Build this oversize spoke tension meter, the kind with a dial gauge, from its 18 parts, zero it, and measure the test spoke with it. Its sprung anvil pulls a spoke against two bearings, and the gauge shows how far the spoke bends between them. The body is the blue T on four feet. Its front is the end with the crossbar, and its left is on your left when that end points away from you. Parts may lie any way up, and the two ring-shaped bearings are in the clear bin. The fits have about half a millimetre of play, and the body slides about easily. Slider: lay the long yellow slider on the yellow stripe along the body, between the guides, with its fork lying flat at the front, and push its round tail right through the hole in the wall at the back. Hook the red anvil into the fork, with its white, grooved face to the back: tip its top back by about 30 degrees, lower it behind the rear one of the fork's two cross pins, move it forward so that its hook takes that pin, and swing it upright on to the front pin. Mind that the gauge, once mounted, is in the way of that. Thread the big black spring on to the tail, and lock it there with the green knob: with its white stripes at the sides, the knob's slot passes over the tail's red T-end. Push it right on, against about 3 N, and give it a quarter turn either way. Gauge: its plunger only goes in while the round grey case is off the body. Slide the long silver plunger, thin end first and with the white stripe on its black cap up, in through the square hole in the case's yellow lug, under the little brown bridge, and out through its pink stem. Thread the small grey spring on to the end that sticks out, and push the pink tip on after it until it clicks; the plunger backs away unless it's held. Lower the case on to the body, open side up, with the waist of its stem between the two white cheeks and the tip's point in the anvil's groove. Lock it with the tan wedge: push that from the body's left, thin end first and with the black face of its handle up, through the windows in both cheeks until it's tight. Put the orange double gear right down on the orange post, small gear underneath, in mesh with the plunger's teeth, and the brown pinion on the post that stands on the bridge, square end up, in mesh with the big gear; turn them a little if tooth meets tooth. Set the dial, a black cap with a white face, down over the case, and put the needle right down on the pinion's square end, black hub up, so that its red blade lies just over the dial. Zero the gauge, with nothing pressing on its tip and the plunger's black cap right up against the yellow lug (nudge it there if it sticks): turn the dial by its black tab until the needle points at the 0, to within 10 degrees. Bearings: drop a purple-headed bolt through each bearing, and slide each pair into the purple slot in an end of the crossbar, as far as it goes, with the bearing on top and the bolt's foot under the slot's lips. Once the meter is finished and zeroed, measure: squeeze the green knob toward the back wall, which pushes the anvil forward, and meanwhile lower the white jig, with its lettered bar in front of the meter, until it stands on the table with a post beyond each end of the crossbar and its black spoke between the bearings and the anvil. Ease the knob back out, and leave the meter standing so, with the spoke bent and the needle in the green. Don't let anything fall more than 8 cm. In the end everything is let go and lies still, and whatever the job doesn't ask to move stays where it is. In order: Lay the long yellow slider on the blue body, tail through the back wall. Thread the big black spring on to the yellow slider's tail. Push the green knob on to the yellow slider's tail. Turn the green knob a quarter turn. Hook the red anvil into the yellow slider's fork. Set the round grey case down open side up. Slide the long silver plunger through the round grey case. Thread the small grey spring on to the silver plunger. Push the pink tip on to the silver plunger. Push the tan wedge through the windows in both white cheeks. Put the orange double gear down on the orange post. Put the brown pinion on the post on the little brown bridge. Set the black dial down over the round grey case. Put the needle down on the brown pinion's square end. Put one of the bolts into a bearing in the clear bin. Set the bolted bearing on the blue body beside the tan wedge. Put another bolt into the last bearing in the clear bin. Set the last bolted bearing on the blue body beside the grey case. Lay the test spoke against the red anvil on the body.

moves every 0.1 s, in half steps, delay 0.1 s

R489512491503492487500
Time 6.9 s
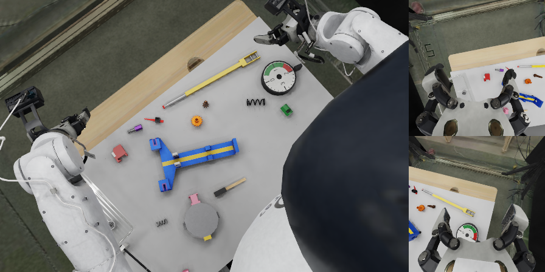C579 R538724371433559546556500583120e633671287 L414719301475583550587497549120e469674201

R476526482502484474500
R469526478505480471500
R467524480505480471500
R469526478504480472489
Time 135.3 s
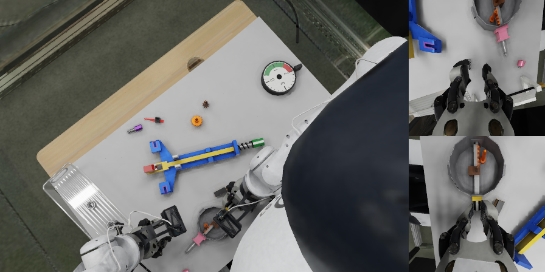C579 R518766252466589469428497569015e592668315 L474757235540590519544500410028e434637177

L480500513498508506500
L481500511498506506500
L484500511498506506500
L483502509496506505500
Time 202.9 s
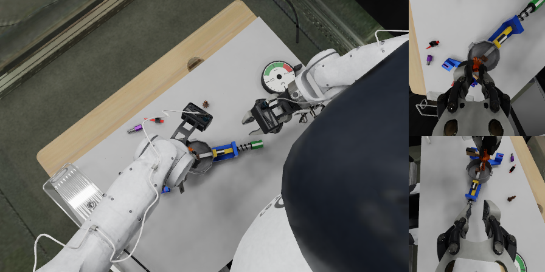C579 R527740300429558460451499587027e627646323 L490743286516597521584497446011e443650212

L498514499
L498516499
L500510500
L501506498
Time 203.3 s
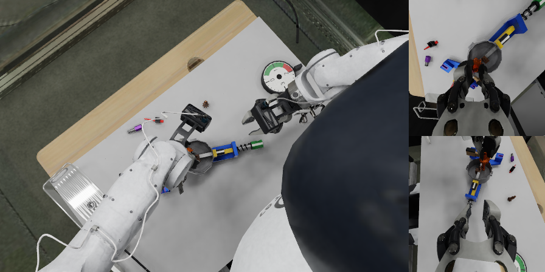C579 R527740300429558460451499587027e627646323 L489746286517596521585497447011e444651211

hold
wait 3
L500510497
L500518497
L500518497
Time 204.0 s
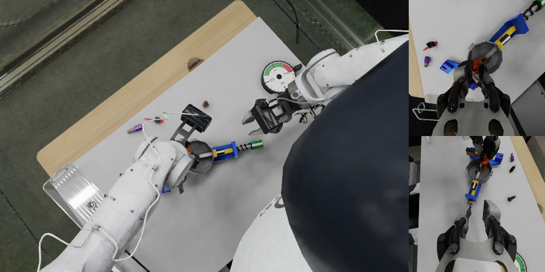C579 R527740300429558460451499587027e627646323 L489747287517596521584497446011e444651212

L500510497
L501510498
L501514498
L501516498
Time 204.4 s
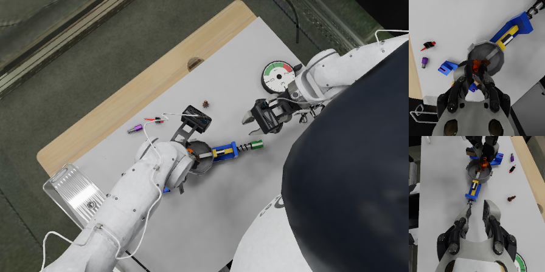C579 R527740300429558460451499587027e627646323 L489750287516596521584497447011e445652212

L501514498
L501508498
hold
hold
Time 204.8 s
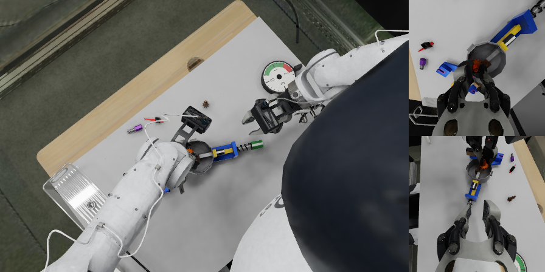C579 R527740300429558460451499587027e627646323 L490751287516596521584497446011e446653212

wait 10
L500504497499500502514
L500504497499500502509
L500502497500500500505
L496502499
L497502498
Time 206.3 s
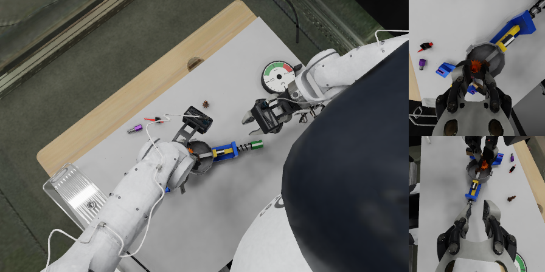C579 R527740300429558460451499587027e626646323 L490752287517596521584497446019e445652212

L497502498
L497502498
L497502498
L497502498
L497502498
L497502498
L497502498
L497502498
hold
L497502498
L497502498
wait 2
L497502498
R480512520507504485506 L490474493
R461522541513508470506 L484448485501500498500
R441514548515510471500 L477448497519502489500
R441516548515510471500 L470466502529504482500
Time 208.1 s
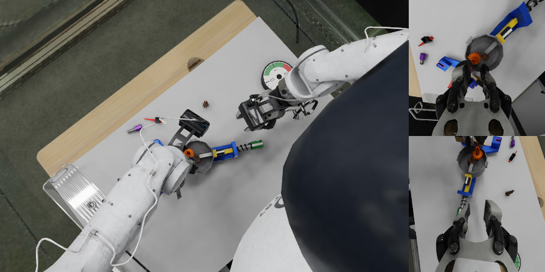C579 R523744306437570467455501589032e622647324 L488747284518596523584497446018e443650208

R445520549516510469500 L465484490529502479500
R444518550516510469500 L467488490530502478500
R442518549514510468500 L466488489533502477500
R442518549514510468500 L462490491531502479500
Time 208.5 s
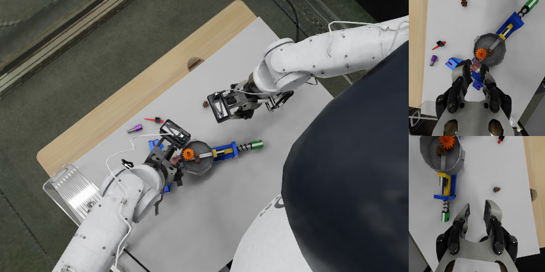C579 R512750317457589481463502593032e606652327 L481742282535582546582497442018e437646193

R446516547515508471500e409526493 L461494488527502481500
R454514540514508475500e417522489 L468492493525502484500
R462514529509508482500 L474494495520500487500
R479506514505504491500 L474492498521500486500
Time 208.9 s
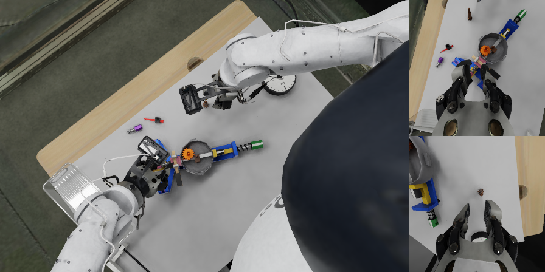C579 R504754325474596492469500595032e592656326 L475741280546567559580498440018e437646185

R492500507 L472492496522500484500
L471496495517500488500
L484498498509500495500
L490496503509500495500e508512496
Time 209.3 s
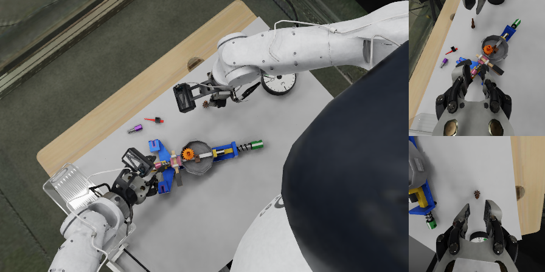C579 R503754326475597493470499595032e588656326 L470741278551556566580498440018e438647183

L490492503513500493500e510514497
L483494502513500493500
L486494502512500491500
L488494503512500491500
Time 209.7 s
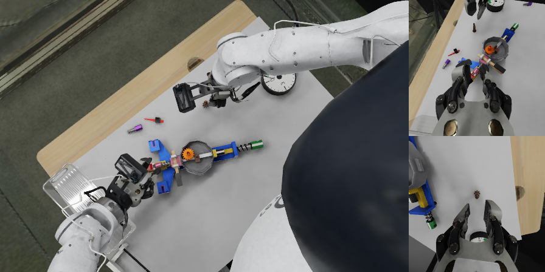C579 R503754326475597493470499595032e588656326 L468740278554546570579499439018e439649183

L490496503509500495500
L495496504
L499496504
L501494506
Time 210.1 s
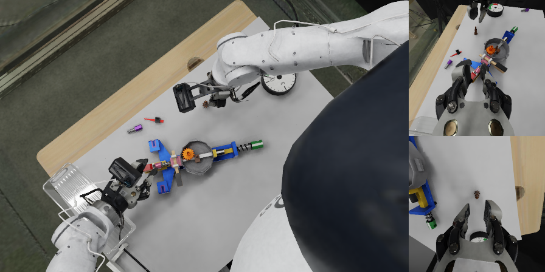C579 R503754326475597493470499595032e588656325 L466740278555543572579499439018e440650184

L502494504
L502494504
L504494505
L502494507
L502496507
L502496507
L501496506
L501494506
L501494506
L501494506
R497516498 L502494507
R492528497 L502494507
R495532494 L501494506
R496526495 L501494506
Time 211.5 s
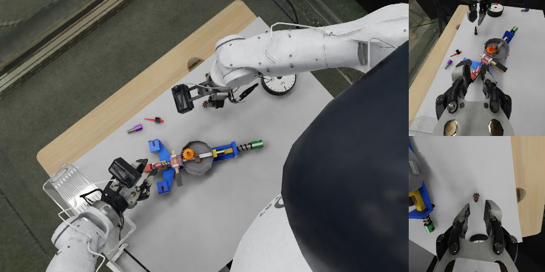C579 R501757326475597493470499595032e586657324 L466740277555543572579499439018e440650184

R496520495 L502494507
R498518496 L502494507
R499518494 L501494506
R501518496 L501494506
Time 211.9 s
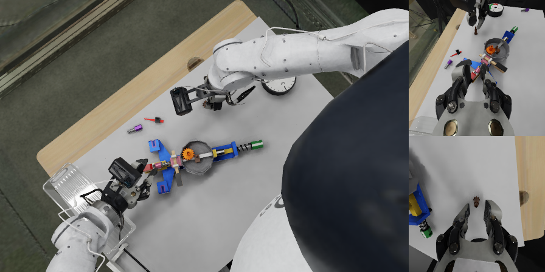C579 R501760326475597493470499595032e584659323 L466740277555543572579499439018e440650184

R499516494 L502494507
R499514494 L502494507
R501508496 L501494506
R502504497 L501494506
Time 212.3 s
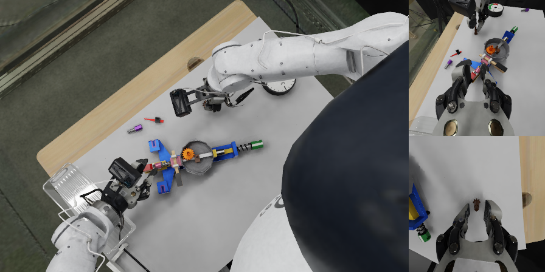C579 R500763325475597493470499595032e582660322 L466740277555543572579499439018e440650184

L502494507
L502494507
L501494506
L501494506
L502494507
L502494507
L501494506
L501494506
L502494507
L502494507
L501494506
R500500500500500500468 L501494506
R500500500500500500468 L502494507
R500500500500500500482 L502494507
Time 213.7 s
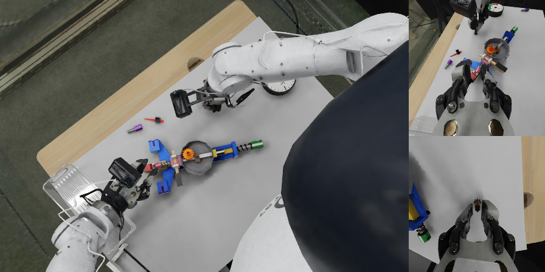C579 R501763325475597493470499595010e582660322 L466740277555543572579499439018e440650184

R500500500500500500491 L501494506
R500500500500500500491 L501494506
R500500500500500500491 L502494507
L502494507
L501494506
L501494506
L502494507
L502494507
L501494506
L501494506
L502494507
L502494507
L501494506
L501494506
L502494507
L502494507
R500472500 L488494483499514502500
R500446500 L473494459498528503500
R489434481500496500491 L459494461498526506500
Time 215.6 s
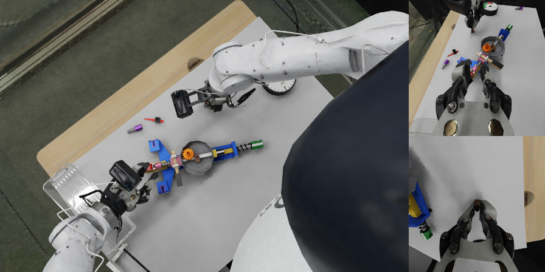C579 R501760324476597493470500595010e584659323 L466740274561544566574499433018e439649184

R486440462500490500491 L463494466498524506500
R486452456499488502491 L474494475498520503500
R489464451500486503491 L473494479499516504500
R488468440500484503491 L477494477499518504500
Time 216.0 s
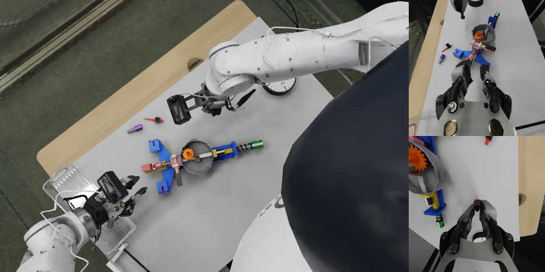C579 R500750317477597491463500593010e586656325 L460740265569547554562499421018e438647188

R490470431500482500491 L474494475496520505500
R490480457500488500491 L482494491498512503500
R487484455499486502491 L491494505
R489484441500484500491 L500494507
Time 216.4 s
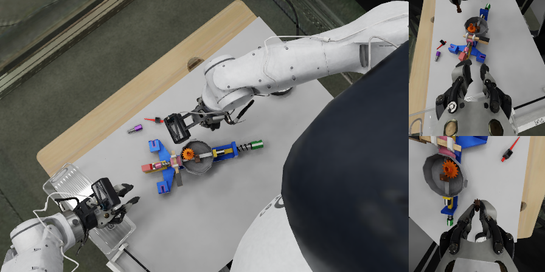C579 R498745307478597488454500589010e584656325 L456740260573550546554499416018e437646190

R486482429500482500491e484514488 L500494507
R489486451500486500491e490512490 L501494508
R493496457499490502491 L501494508
R494502462499490502491 L501494508
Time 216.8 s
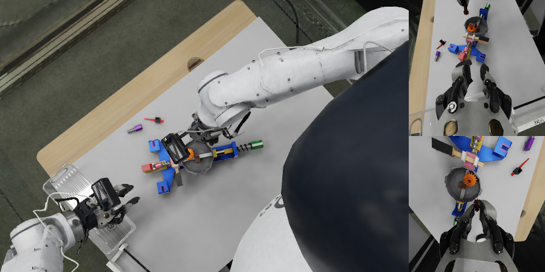C579 R496743295479597486444500583010e581658323 L456740260573550546553499416018e437646190

R495504461497490500491 L501494508
R494502468500492500491 L501494508
R497502475500494500491 L501494508
R499502479 L500494507
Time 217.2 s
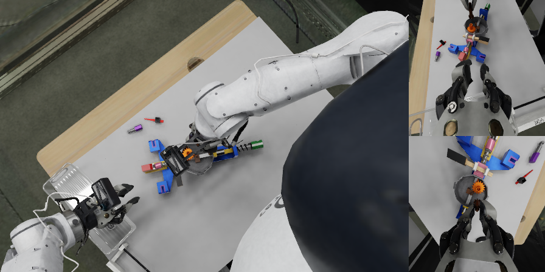C579 R495744289479597484440500580010e580659322 L456740260573550546553499415018e437646190

R498502483500496500491 L498496506
R496500482500494500491 L499496504
R496500482 L500498503
R498502483500496500491 L499498502
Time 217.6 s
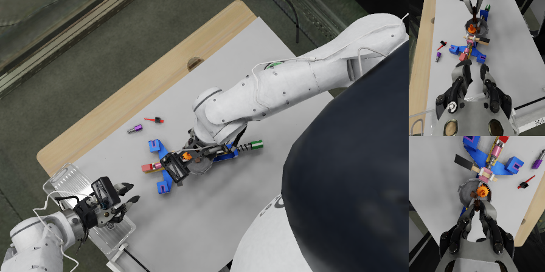C579 R495744286480597484438500578010e578659321 L456739260574550546553499415018e437645191

R499502489 Le495494509
R499500494 Le495494509
hold
hold
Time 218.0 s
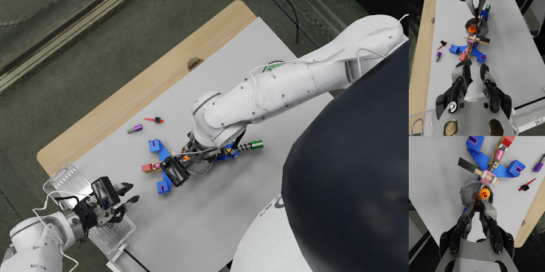C579 R495744285480597483437500577010e578660321 L456739260573550546553499415018e436645192

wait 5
R500504500500510500491
R500508500500518500491
R501512496498512499491
R501514498
